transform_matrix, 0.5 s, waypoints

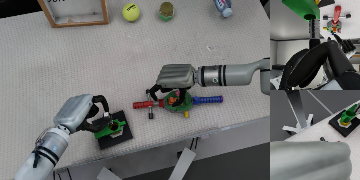R 323 -78 84, -62 36 -70, 52 85 -3, 47, tips -19 91 117, -33 130 136, -29 87 77, -41 86 60, -60 81 54. L 300 107 149, -26 -83 -50, 95 -30 0, 23, tips 16 95 110, 41 114 137, 36 84 80, 49 85 63, 64 81 53. Camera 154 62 770, 31 -8 -95, -22 -98 0
right matrix: -0.587 0.524 -0.617 0.323 0.383 0.852 0.358 -0.078 0.713 -0.026 -0.700 0.084; gripper: 0.047; thumb: -0.019 0.091 0.117; index: -0.033 0.130 0.136; middle: -0.029 0.087 0.077; ring: -0.041 0.086 0.060; little: -0.060 0.081 0.054
left matrix: 0.150 0.955 -0.256 0.300 0.475 -0.297 -0.828 0.107 -0.867 0.002 -0.498 0.149; gripper: 0.023; thumb: 0.016 0.095 0.110; index: 0.041 0.114 0.137; middle: 0.036 0.084 0.080; ring: 0.049 0.085 0.063; little: 0.064 0.081 0.053

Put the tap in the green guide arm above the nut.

right matrix: -0.587 0.524 -0.617 0.323 0.383 0.852 0.358 -0.078 0.714 -0.026 -0.700 0.084; gripper: 0.053
left matrix: 0.187 0.929 -0.320 0.288 0.465 -0.371 -0.804 0.097 -0.865 0.002 -0.501 0.141; gripper: 0.000
